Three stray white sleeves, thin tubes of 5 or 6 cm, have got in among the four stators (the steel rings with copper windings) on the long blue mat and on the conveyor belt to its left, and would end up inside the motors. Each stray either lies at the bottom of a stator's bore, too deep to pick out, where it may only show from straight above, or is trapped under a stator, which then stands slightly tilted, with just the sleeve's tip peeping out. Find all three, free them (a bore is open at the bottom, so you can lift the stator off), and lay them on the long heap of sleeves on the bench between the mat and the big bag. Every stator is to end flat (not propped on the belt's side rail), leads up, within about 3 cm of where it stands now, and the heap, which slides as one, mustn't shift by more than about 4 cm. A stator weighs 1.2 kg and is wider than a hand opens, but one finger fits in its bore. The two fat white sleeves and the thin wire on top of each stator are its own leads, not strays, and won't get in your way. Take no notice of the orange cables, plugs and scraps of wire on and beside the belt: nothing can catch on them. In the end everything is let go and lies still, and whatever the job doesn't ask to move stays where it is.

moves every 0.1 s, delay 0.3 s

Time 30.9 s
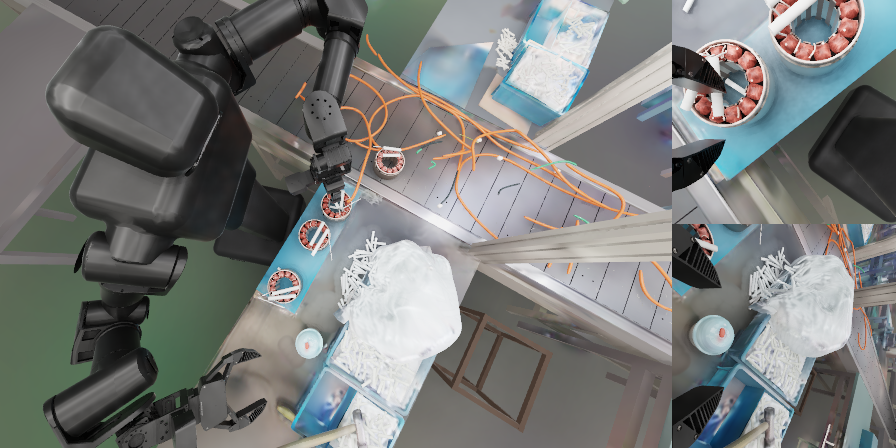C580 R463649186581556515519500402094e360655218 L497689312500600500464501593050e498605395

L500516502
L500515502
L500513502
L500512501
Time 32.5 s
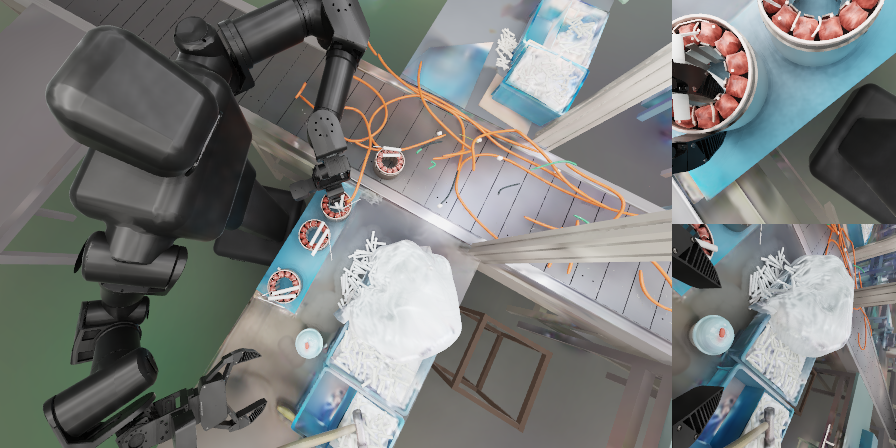C580 R463649186581556515519500402094e360655218 L497701312500600499464501593029e498610393

L500485500
L504481496
L506482494
L505489494
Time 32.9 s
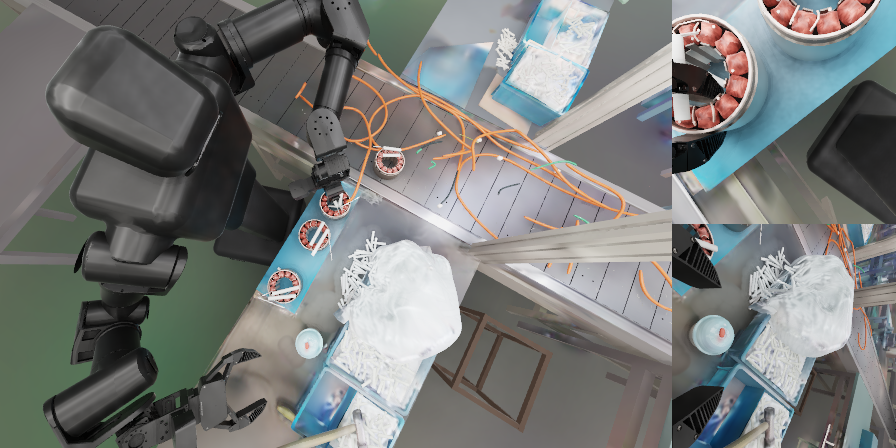C580 R463649186581556515519500402094e360655218 L495699314498600502463498593029e498610393

L504494495
L504495496
L504495496
L504495496
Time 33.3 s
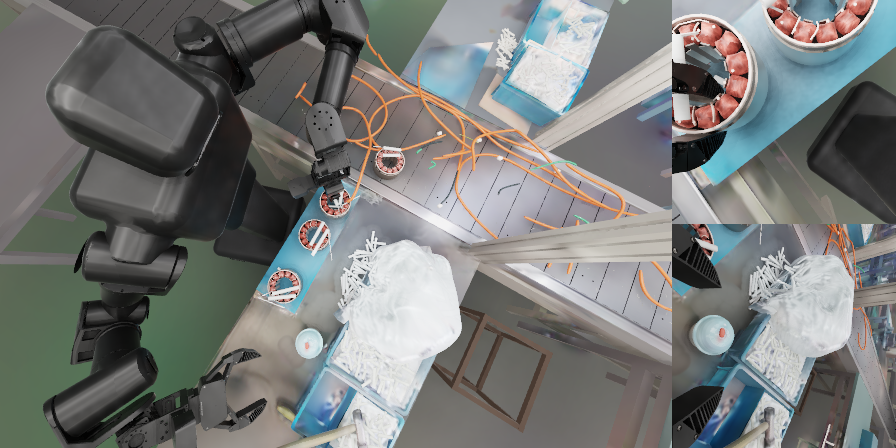C580 R463649186581556515519500402094e360655218 L496696314499600501463499593029e498608394

L503496496
L502497498
L501498499
hold
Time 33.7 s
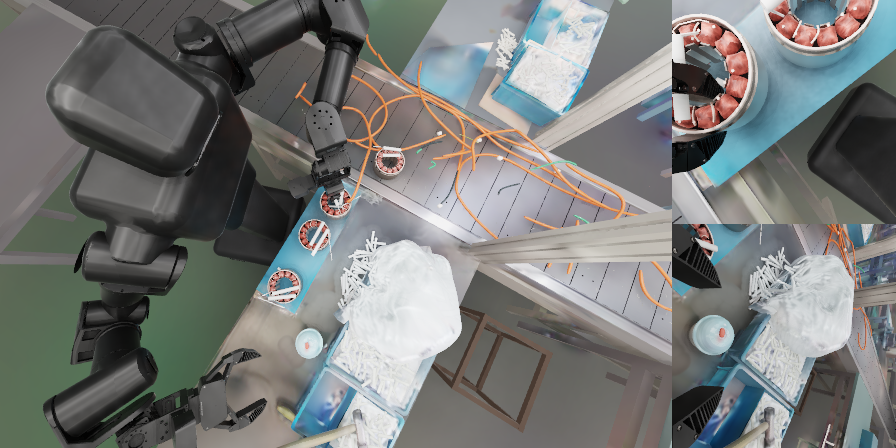C580 R463649186581556515519500402094e360655218 L496695313500600500463500593029e498608394

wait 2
L504501499e501500498
L516502497e502499496
L532504495501500500490e503498492
L545503494e505498489
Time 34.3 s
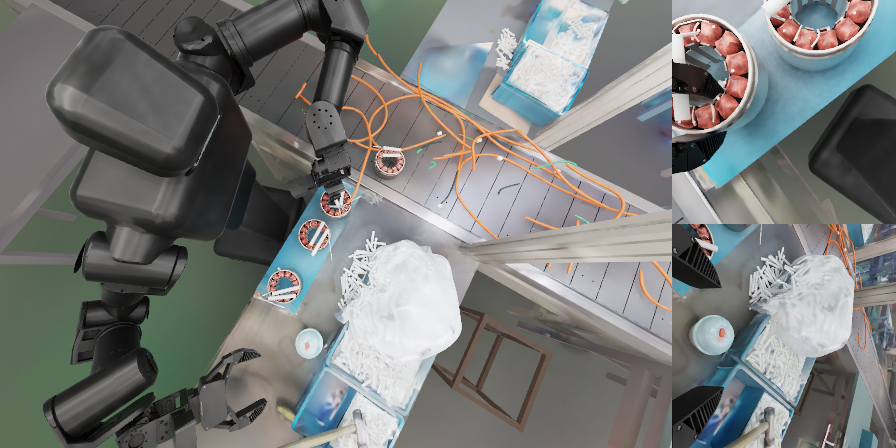C580 R463649186581556515519500402094e360655218 L497695313500600500464500593029e498608394

L551501494e505498488
L552499495e505497488
L548497497e504497488
L539496499e503497490
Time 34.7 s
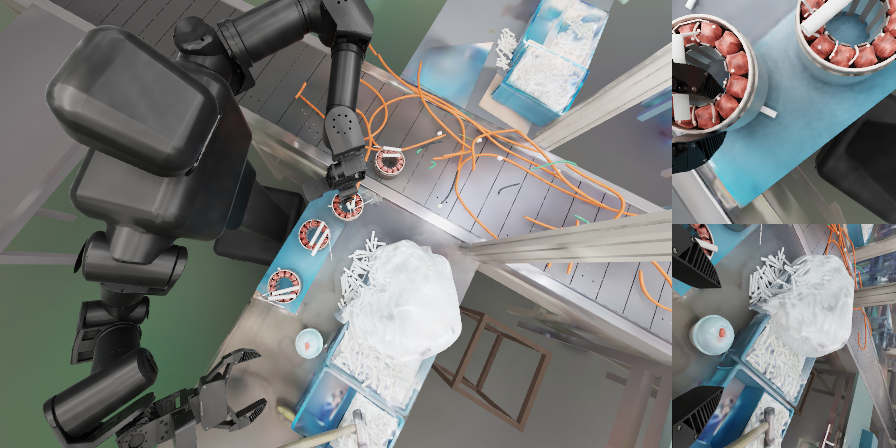C580 R463649186581556515519500402094e360655218 L512696310500600500465500594029e499607391

L525496500e502498494
L510498500e501499497
L502499499
hold
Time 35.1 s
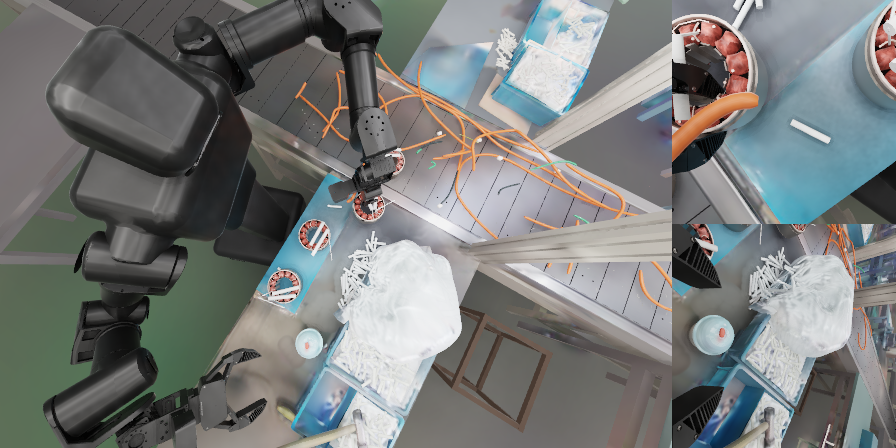C580 R463649186581556515519500402094e360655218 L527695310501600500464500593029e501606388

hold
hold
L500505500
L500511500
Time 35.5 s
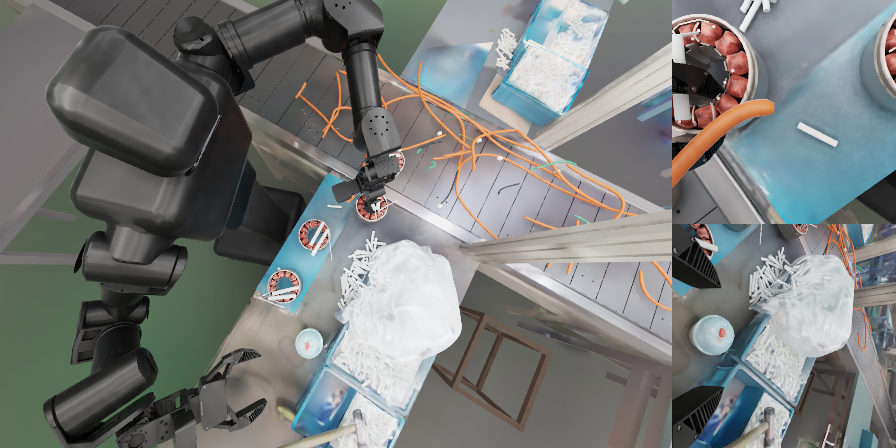C580 R463649186581556515519500402094e360655218 L527695310500600500464500593029e501606387

L500517501
L499517502
L499512502
L499508501
L499505501500500501514
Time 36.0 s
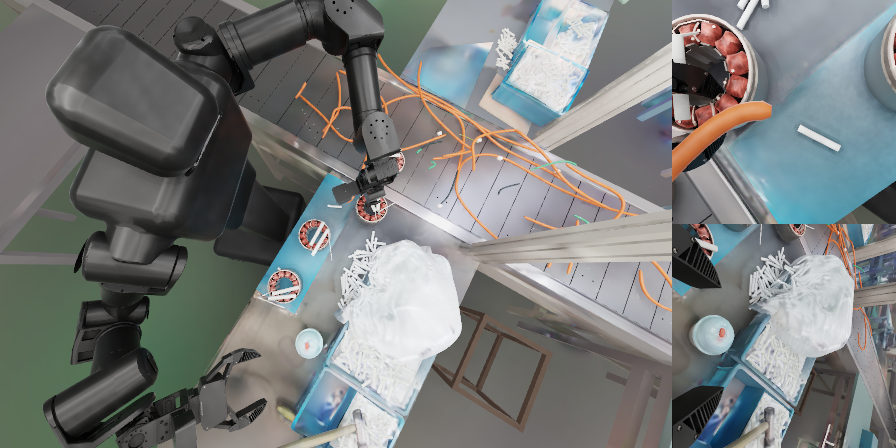C580 R463649186581556515519500402094e360655218 L528700309500600500464500593029e501608386

L499503501500500501513
L499502501500500500512
L498504503501499501505
L496505504
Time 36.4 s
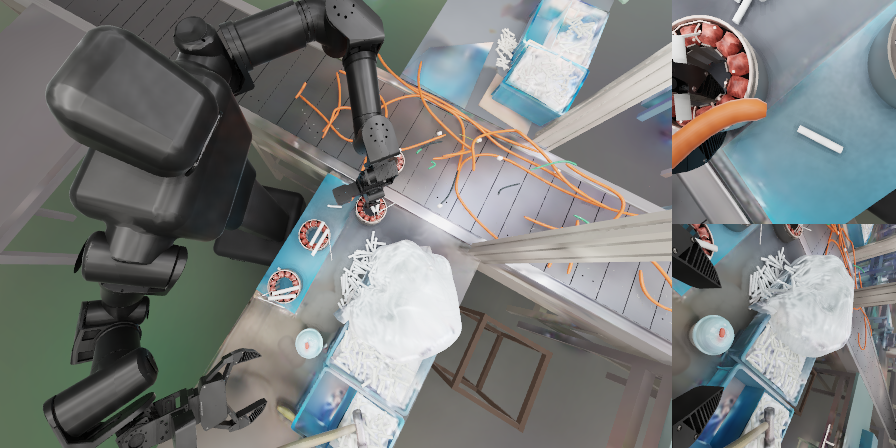C580 R463649186581556515519500402094e360655218 L528700309501600499464501593036e501609386

L497505504
L498503503
L499502501
L499495501500500500510
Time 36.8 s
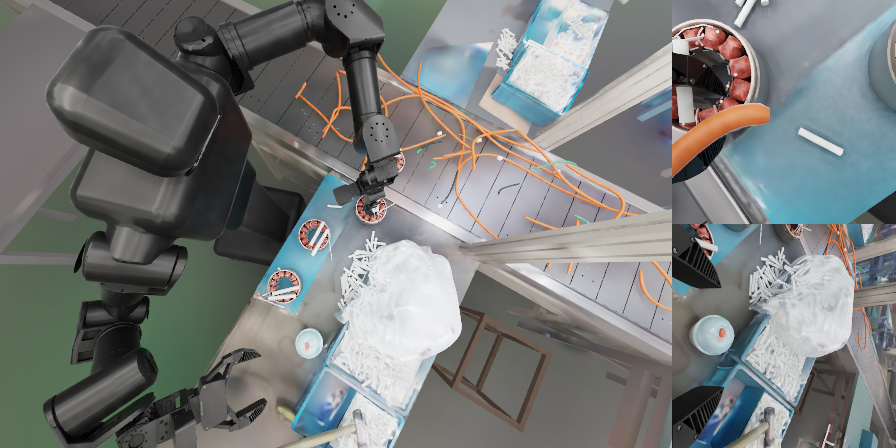C580 R463649186581556515519500402094e360655218 L528701309500600500463500593041e501608386

L499489501500500500510
L501484500500500500508
L501483498
L501483498
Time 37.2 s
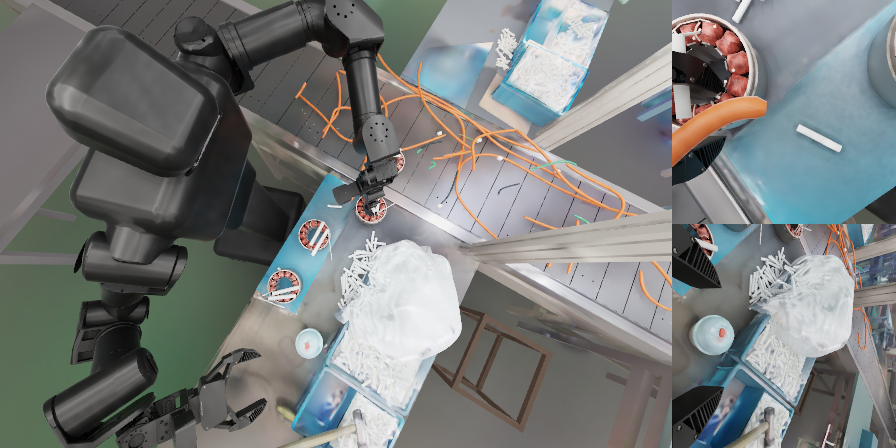C580 R463649186581556515519500402094e360655218 L527700310500600500463500593048e501608386

L501485498
L501484499
L500484499
L501483498
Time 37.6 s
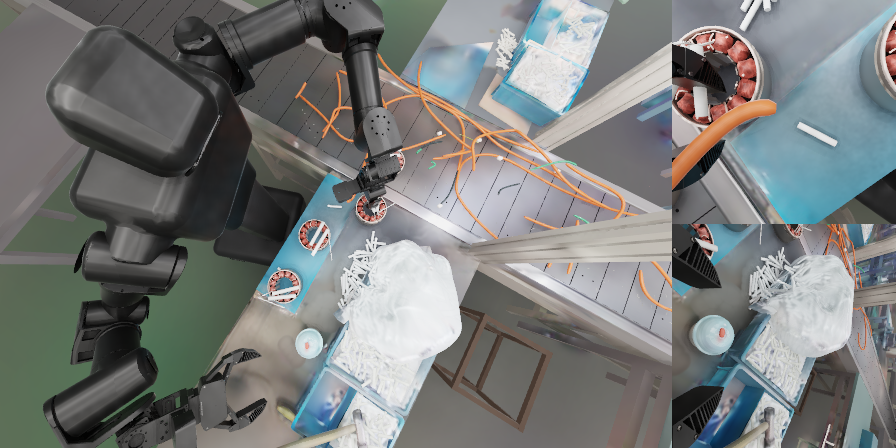C580 R463649186581556515519500402094e360655218 L528694310499600500463499593050e501605387

L501483498
L501483499
L500485499
L500491498
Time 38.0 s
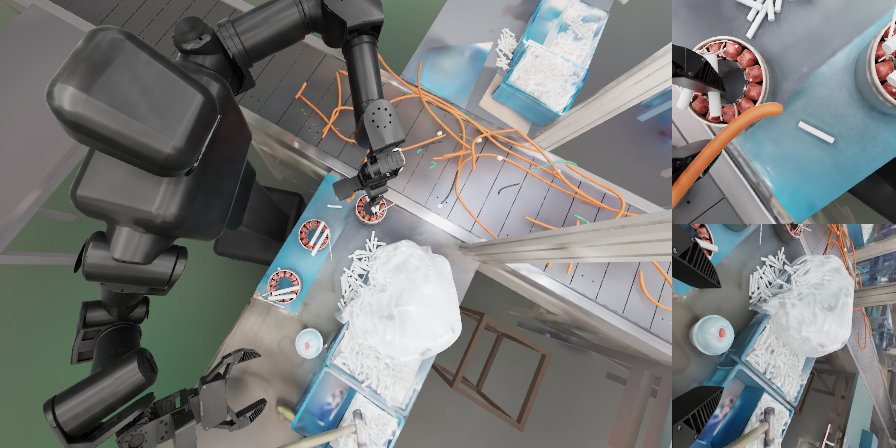C580 R463649186581556515519500402094e360655218 L528688310499600500463499593050e500603388

L500496498
hold
hold
hold
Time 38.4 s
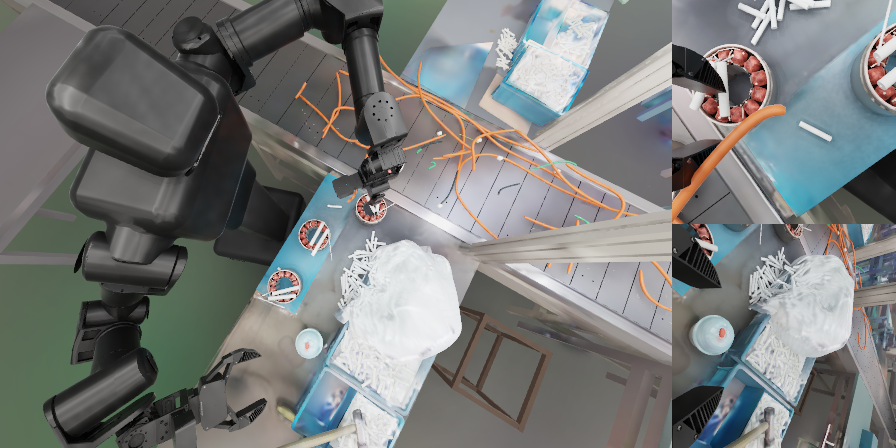C580 R463649186581556515519500402094e360655218 L528685310500600500463500593050e500601388

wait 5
L483503495500508499500e500499499
L445510486500527499500e501498496
L411516485501541500500e502498493
L419513492501535502500e502499493
L459506499500516502500e501499497
L492502501500503500500
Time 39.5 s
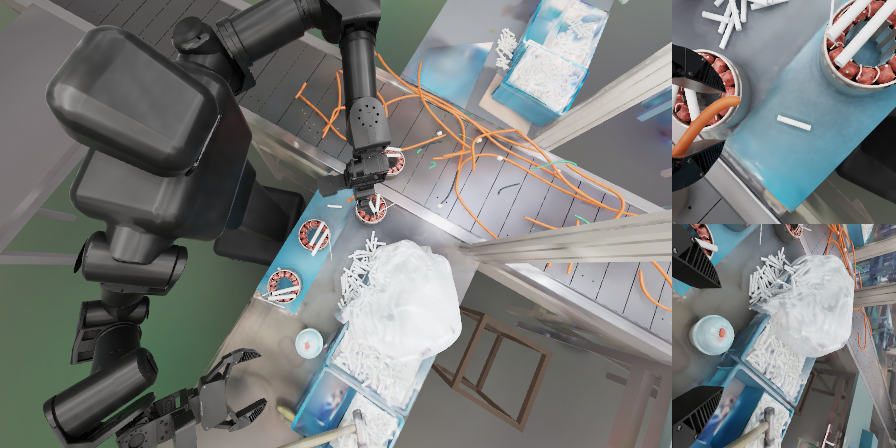C580 R463649186581556515519500402094e360655218 L509687305501600500495500600050e500601388

hold
hold
hold
hold
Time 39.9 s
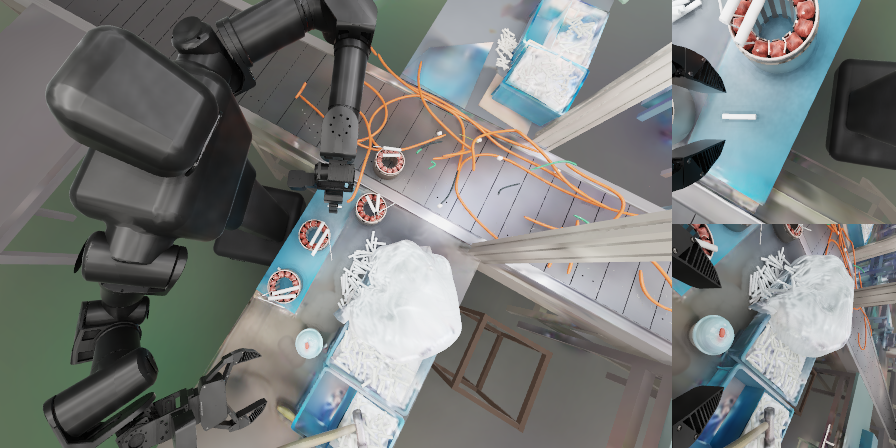C580 R463649186581556515519500402094e360655218 L499689304500600500508500600050e501600386

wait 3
L500506500500500500478
L500512500500500500478
L499516501500500501483
L500516501500500501493
L500516501
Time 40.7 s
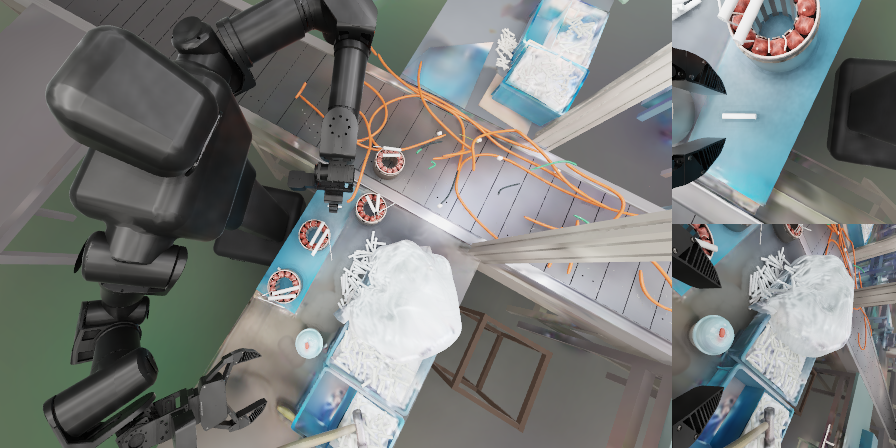C580 R463649186581556515519500402094e360655218 L499691304500600500509500600035e501601386

L500515500
L500515500
L500511501
L500511501
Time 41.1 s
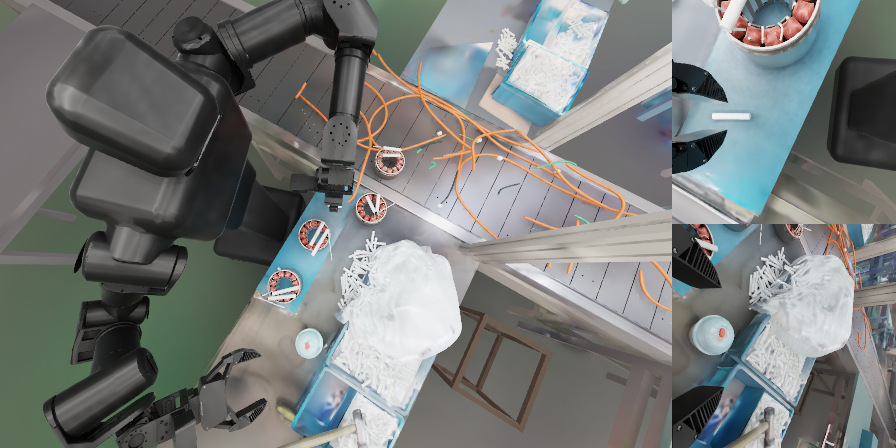C580 R463649186581556515519500402094e360655218 L499697304500600500509500600029e501604385

L501511500
L501511501
L500509501
L500508500
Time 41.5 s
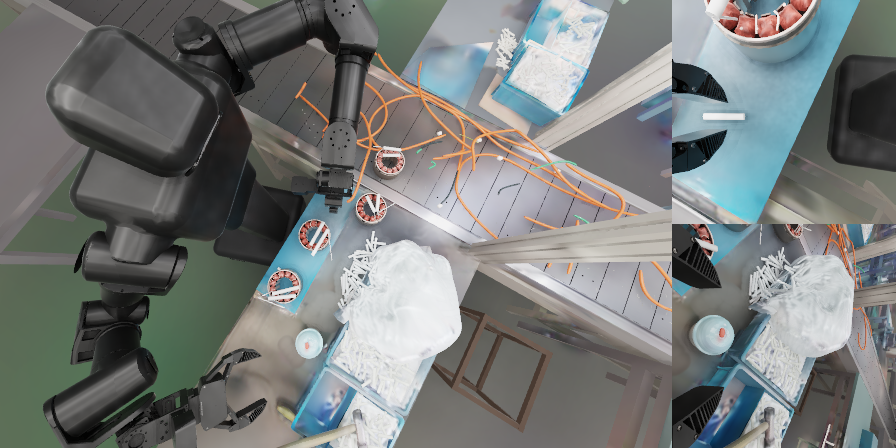C580 R463649186581556515519500402094e360655218 L499701304500600500509500600029e502606384

L500507500
L501505500
L501503500500499500472
L501502500500499500472
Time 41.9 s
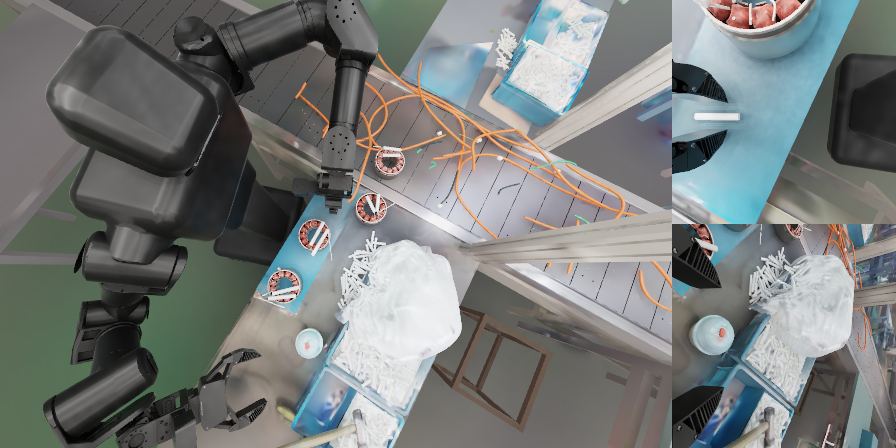C580 R463649186581556515519500402094e360655218 L499704304500600500509500600029e502607383

L500495500500500500480
L500489501500500500494
L500491500500500500494
L501490500500500500494
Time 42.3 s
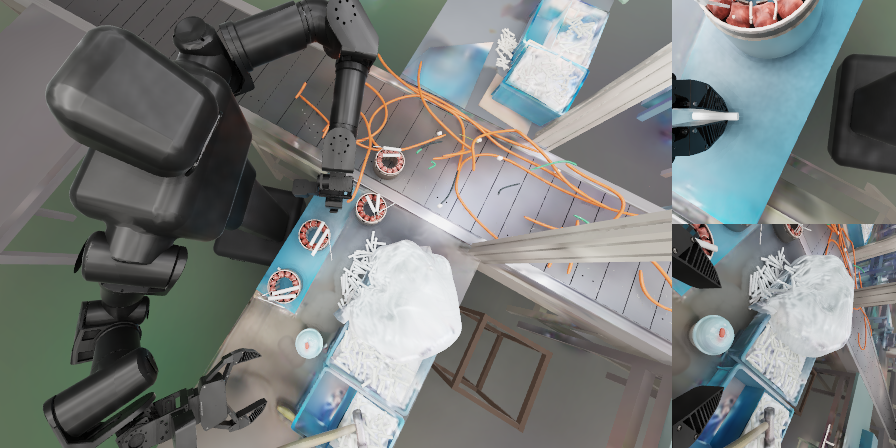C580 R463649186581556515519500402094e360655218 L499704304500600500509500600007e502607383

L500487500
L501483499
L501490499
L501496499
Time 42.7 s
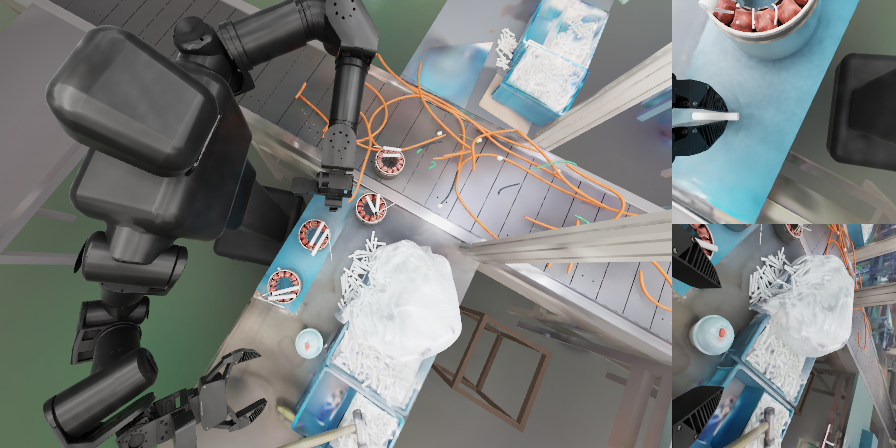C580 R463649186581556515519500402094e360655218 L499700305499600500509500600007e502606384

hold
hold
L507500489498500498494e501501495
L523502462493500494494e505505479
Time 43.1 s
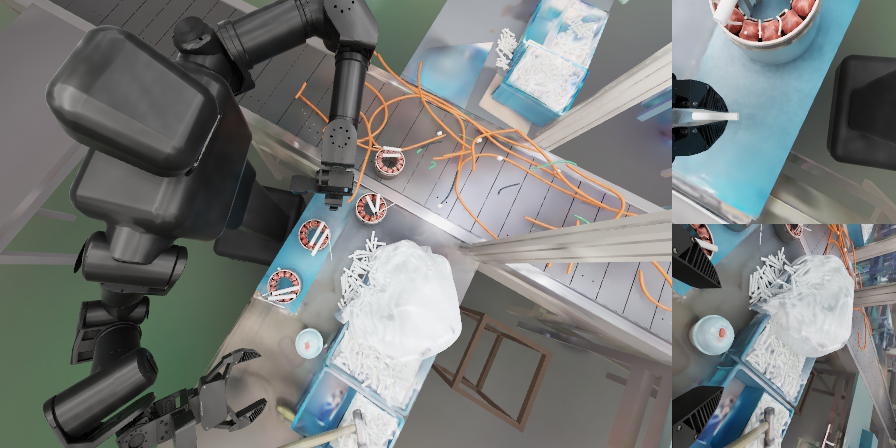C580 R463649186581556515519500402094e360655218 L499698305500600500509500600007e502605383

L540503429486500490494e508510460
L547499407482500488494e508514448
L543494401481501488494e504516445
L531491412483501490494e500515451
L518493442489500494494e499510468
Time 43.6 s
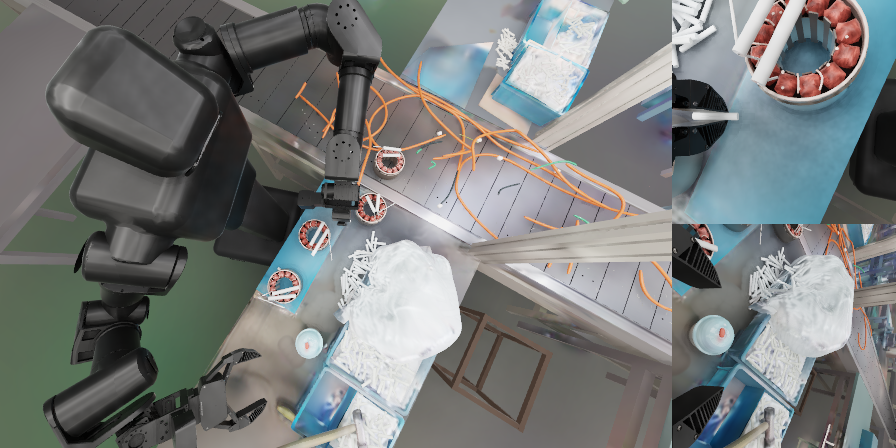C580 R463649186581556515519500402094e360655218 L512698280512598483511516598007e504607372

L508497476495500498494e499505486
L504499495
hold
hold
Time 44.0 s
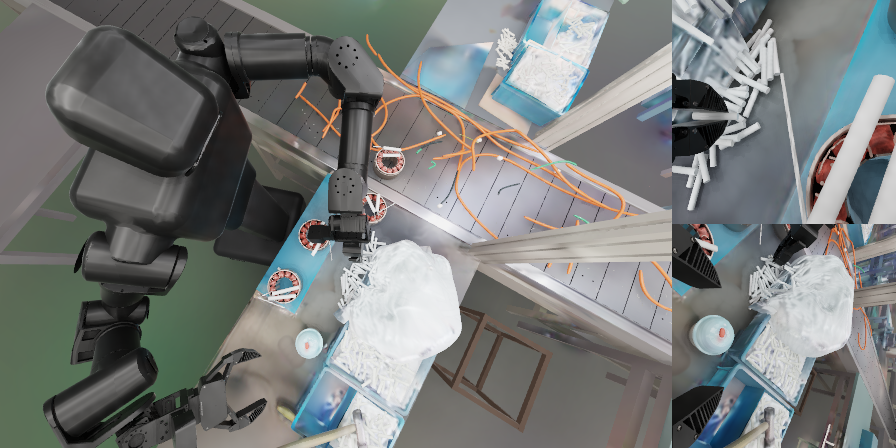C580 R463649186581556515519500402094e360655218 L521695255521592467515531594007e504611358

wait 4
L500504500
L500507500
L499508500
L499506500
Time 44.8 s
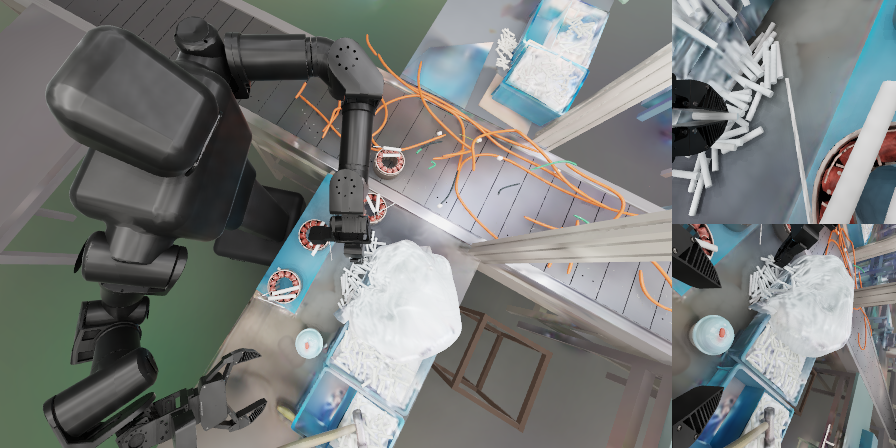C580 R463649186581556515519500402094e360655218 L521695255521592466515531594007e504612357

L499503500501500500518
L499502501501500500518e499507501
L499499501500500500529e499507503
L499496500500500501520
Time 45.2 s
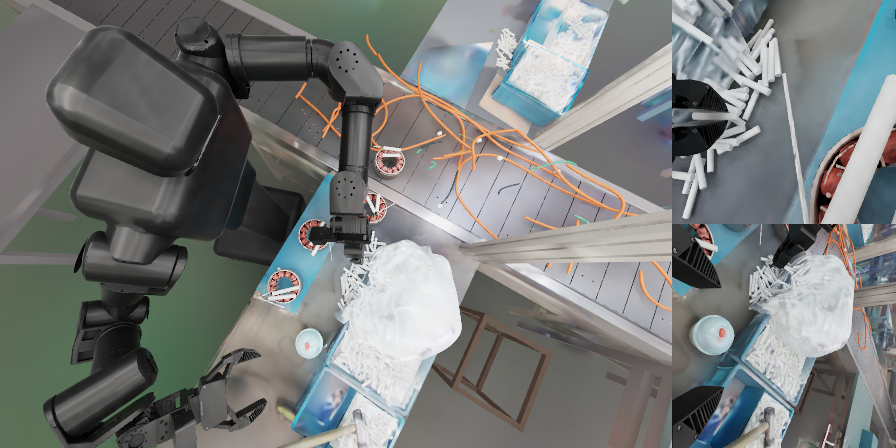C580 R463649186581556515519500402094e360655218 L521697255521592466514531594008e504613357

L499490499500500500525
L499486499500500500517
L499484499500500500511
L500484500
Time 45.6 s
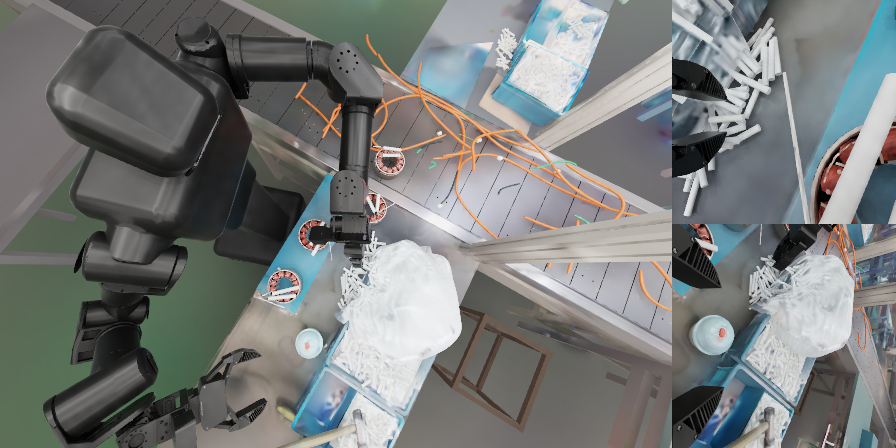C580 R463649186581556515519500402094e360655218 L521696255521592467514531594039e504614358

L499484500e500498504
L499490500e500502503
L498491499
L498489500
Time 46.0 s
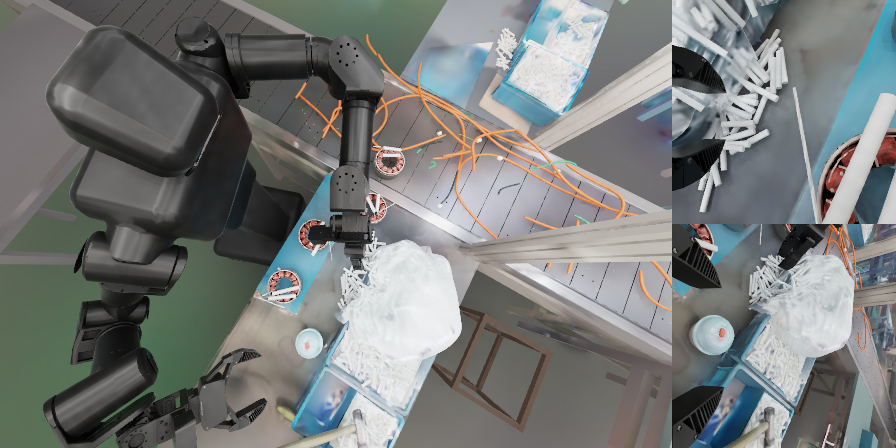C580 R463649186581556515519500402094e360655218 L522690255521592467514530594050e504612358

L499484499
L499483499
L499484499
L499490500
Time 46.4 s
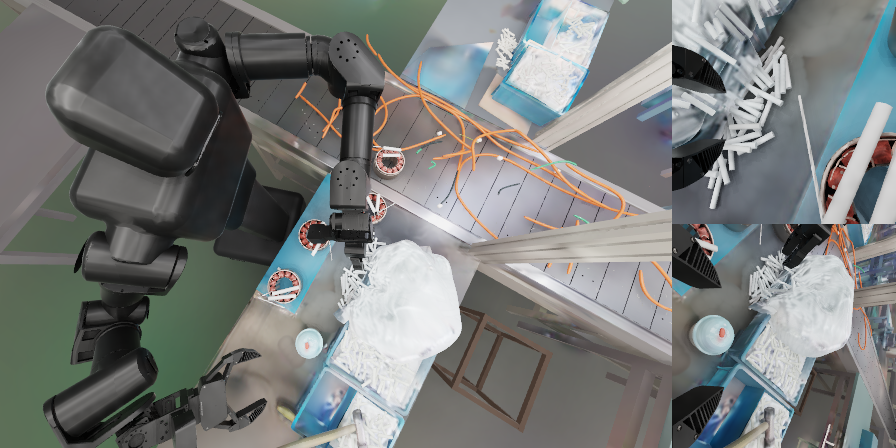C580 R463649186581556515519500402094e360655218 L521685255521592467514531594050e504611359

L499496500
hold
hold
hold
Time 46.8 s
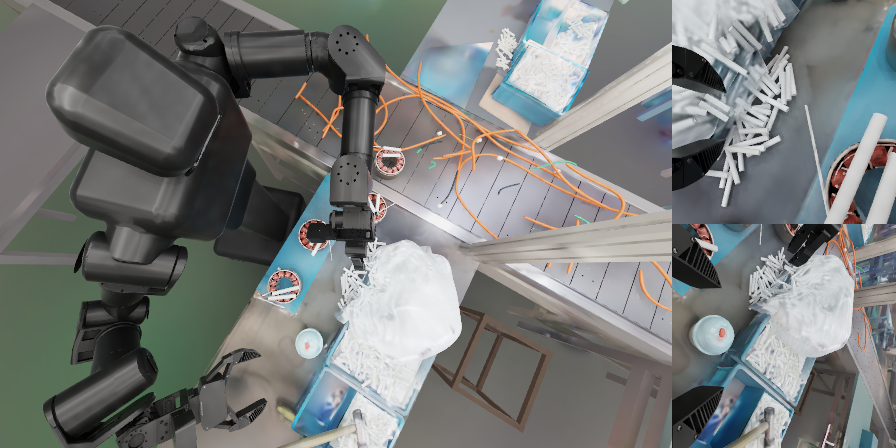C580 R463649186581556515519500402094e360655218 L522681255521592467514531594050e505609361

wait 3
L505502512502497502500e500500507
L516507544507489506500e500499525
L526511582512479510500e498498546
L524512606515473514500e494497559
L511511609515473516500e489497560
L500507592513478515500e487498551
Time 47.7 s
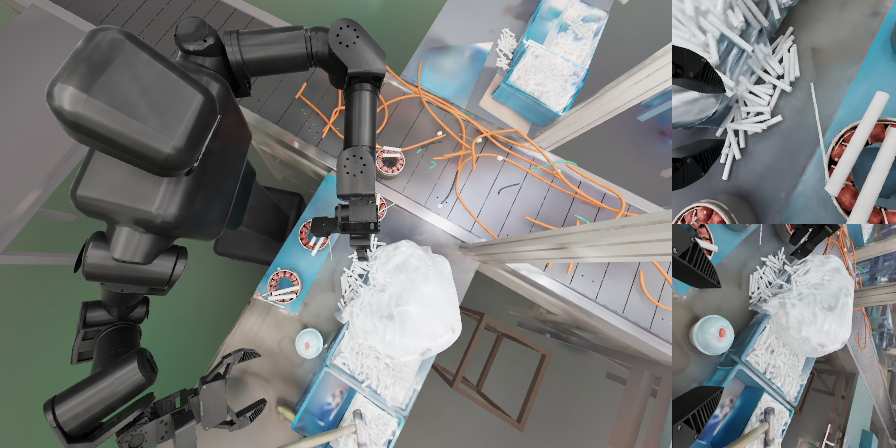C580 R463649186581556515519500402094e360655218 L526684272517596479497522597050e504609369

L494503559508486510500e490499533
L497501524503495504500e495499514
L498501505
hold
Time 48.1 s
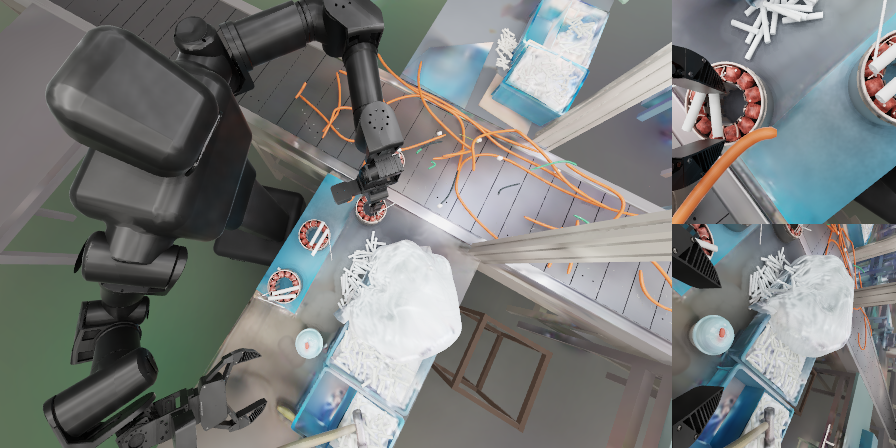C580 R463649186581556515519500402094e360655218 L528687309501600499464501593050e501608387

hold
hold
L501505501
L501509501
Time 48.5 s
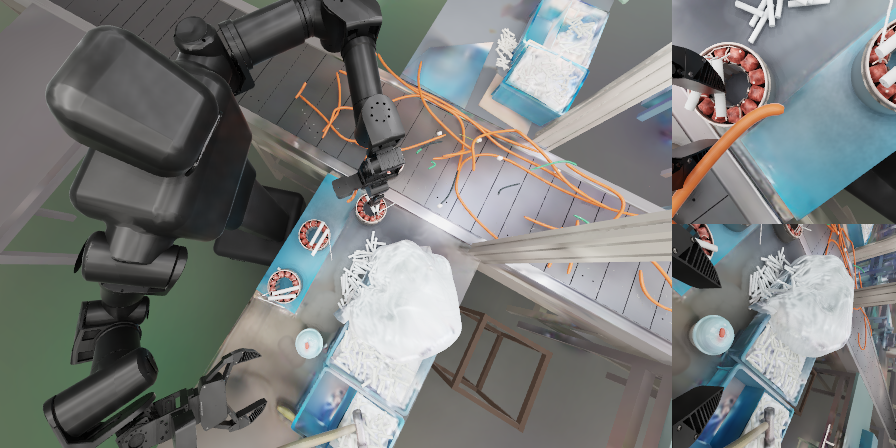C580 R463649186581556515519500402094e360655218 L527687310500600500464500593050e500608390

L500513501
L499516500
L499517500
L500516500
L500514501
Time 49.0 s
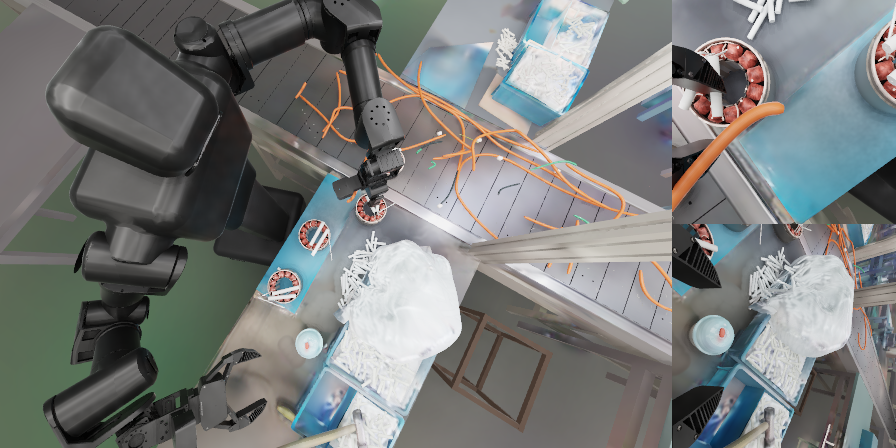C580 R463649186581556515519500402094e360655218 L528691310500600500464500593050e500609389

L500513501
L500513500
L500512500
L499510500
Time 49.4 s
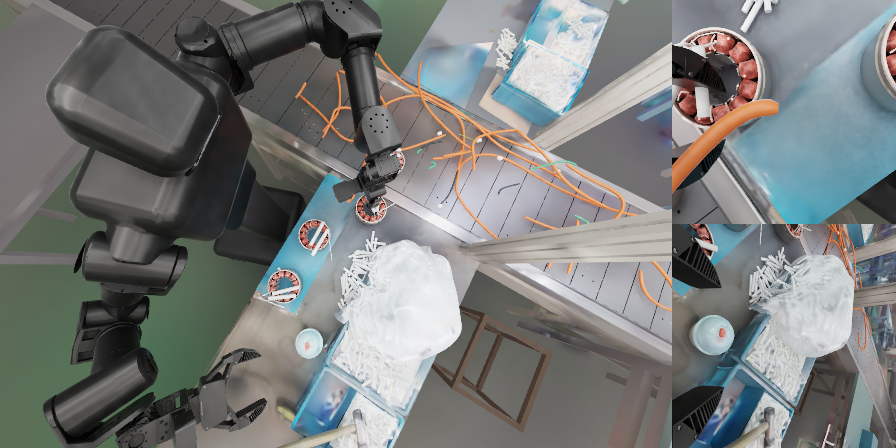C580 R463649186581556515519500402094e360655218 L528696310500600500464500593050e500611388

L499509501500500500492
L500508500500500500492
L500508501500499500493
L500505500500500500460
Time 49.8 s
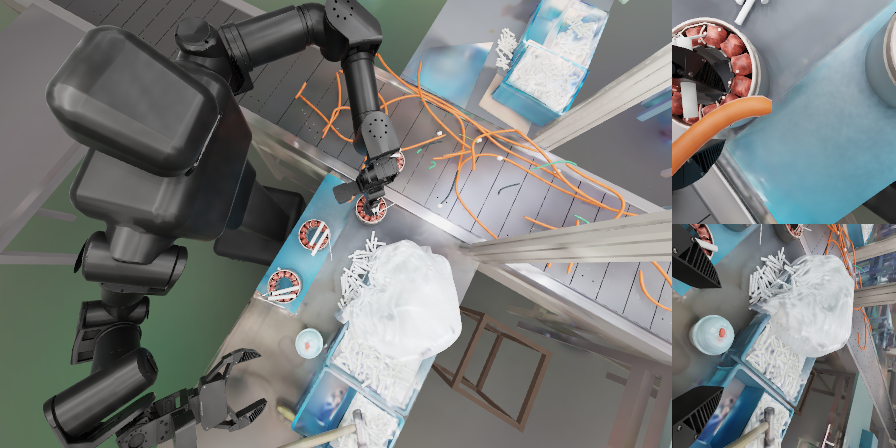C580 R463649186581556515519500402094e360655218 L528700310500600500464500593049e500613388

L500502500500500500460
L501501500500500500467
L500501501500500500473
L500501501500500500473
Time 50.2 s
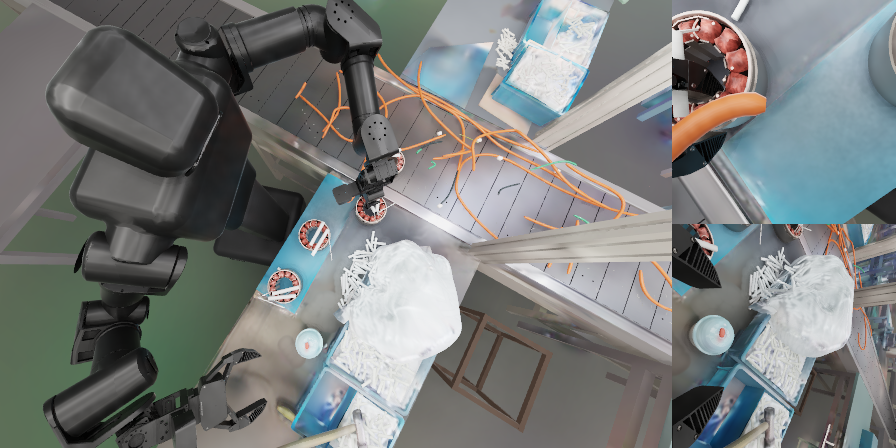C580 R463649186581556515519500402094e360655218 L528702310500600500464500593029e500614388

L500501501500500500473
L500496501
L500491501
L500485500
L502481497
L502484495
L505489495
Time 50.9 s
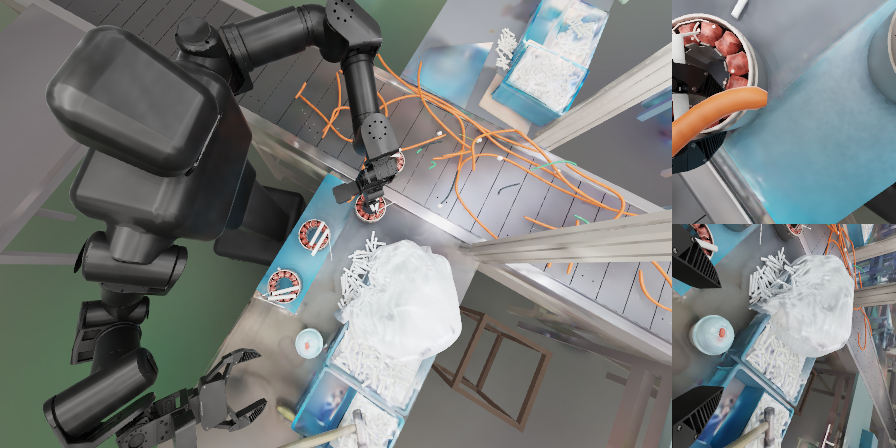C580 R463649186581556515519500402094e360655218 L527701311499600501463499593029e500613388

L504492496
L504493495
L503493495
L503493495
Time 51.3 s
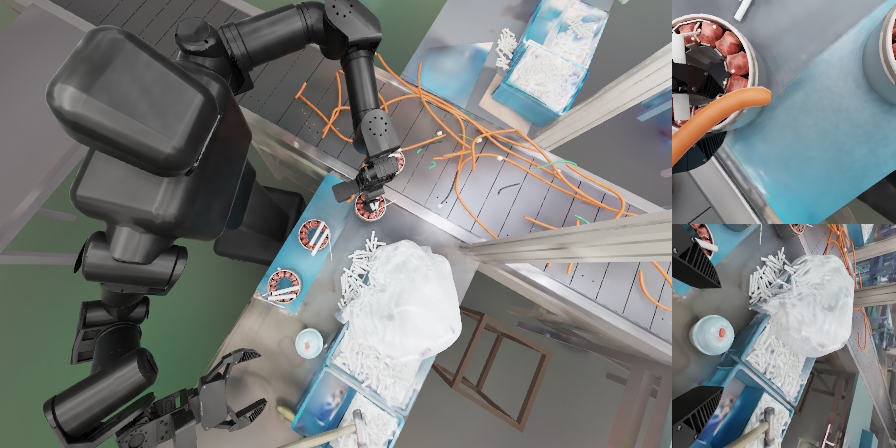C580 R463649186581556515519500402094e360655218 L527698311499600501464498593029e500612389

L503494496
L502497498
L501498499
hold
hold
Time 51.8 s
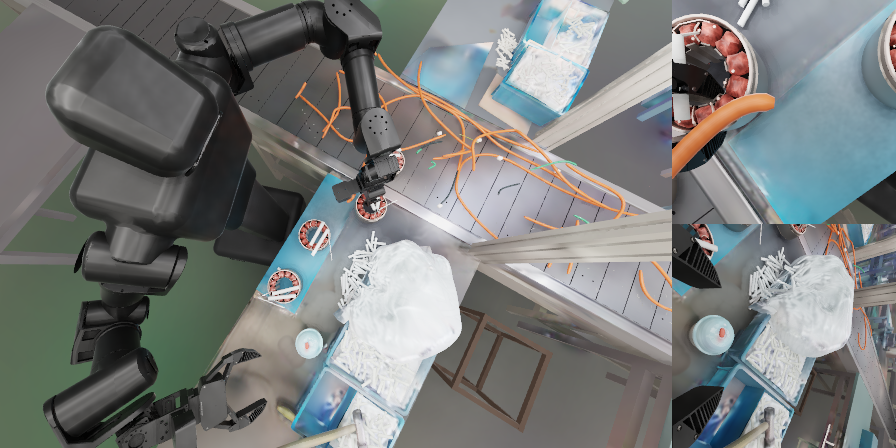C580 R463649186581556515519500402094e360655218 L527697310500600500464500593029e500612389

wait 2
L496501500e500500500
L485502500e499501503
L471504500501500500490e498502505
L457505502e497503507
L449505504e496504509
L446503506e496504510
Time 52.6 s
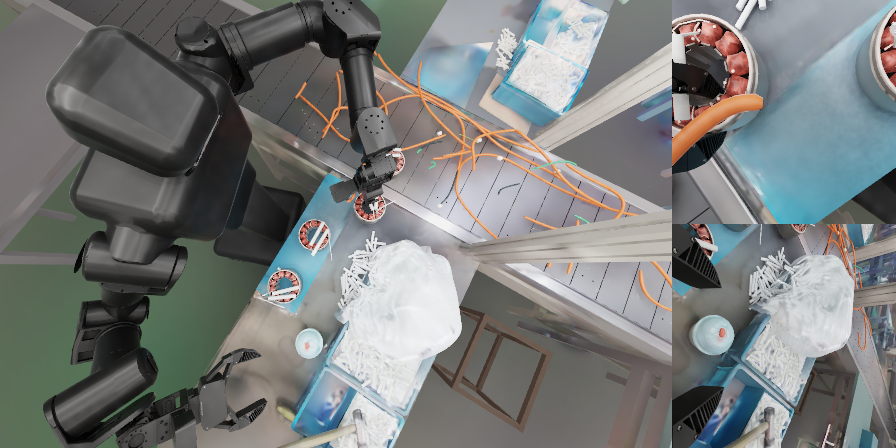C580 R463649186581556515519500402094e360655218 L523696310501600500463501593029e499612390

L450500507e496504509
L458499507e497503507
L473500505e498502505
L488501503e499501502
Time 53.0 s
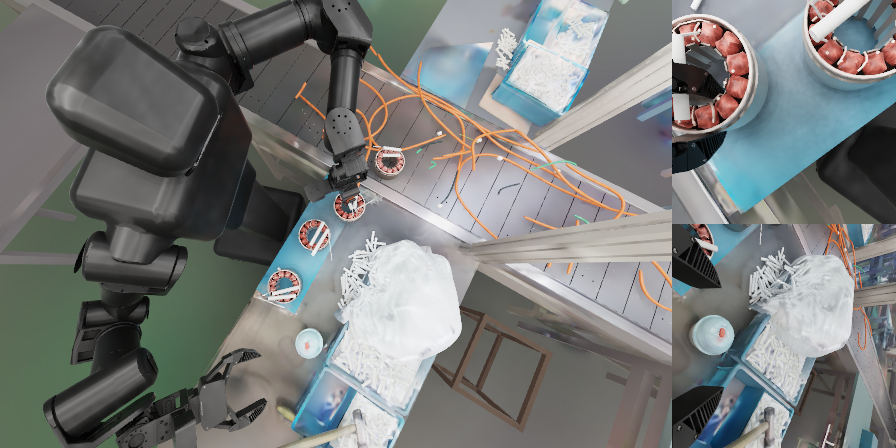C580 R463649186581556515519500402094e360655218 L503697311500600500463500593029e498613393

L497502502
L499503502
L499502502
L499502502
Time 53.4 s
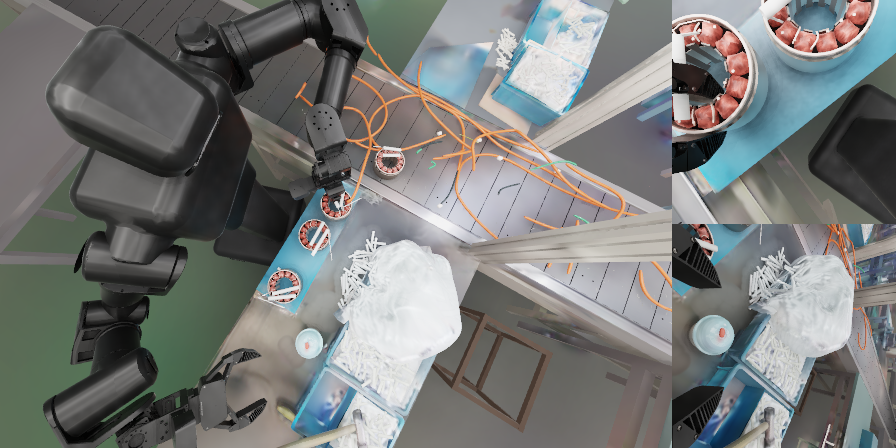C580 R463649186581556515519500402094e360655218 L497696312500600500464500593029e497613394

L499502501
hold
hold
hold
